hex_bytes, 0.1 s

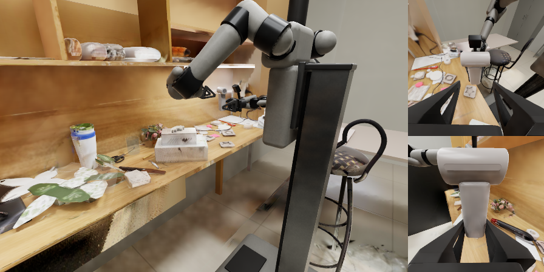R 101 207 1095, -93 8 -36, -36 0 93, 36. L 37 137 1067, 89 31 33, 34 0 -94, 65. Camera 456, 0 33 95, 100 0 0

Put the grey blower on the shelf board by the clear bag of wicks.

8107F781980782F809FFF800800800800800800477
